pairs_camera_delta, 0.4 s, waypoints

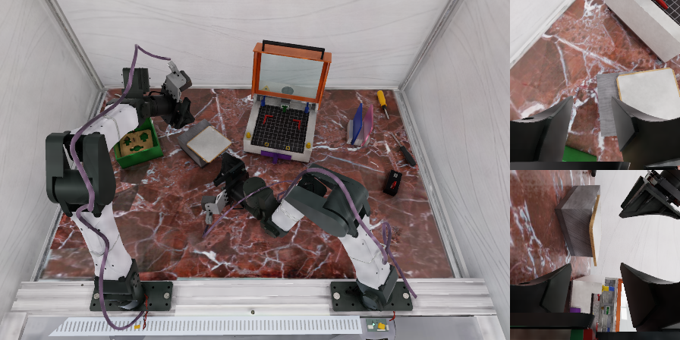R -86 -14 913, -70 -53 47, -6 -61 -79, 70. L -212 -179 947, 63 -23 75, 64 70 -32, 51. Camera 857, 1 -51 -86

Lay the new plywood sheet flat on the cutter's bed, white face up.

R: position x=-18 y=-10 z=+13 rotation rx=+4.7 ry=-2.3 rz=-1.6 grip=+1 | L: position x=+0 y=+0 z=+0 grip=+1
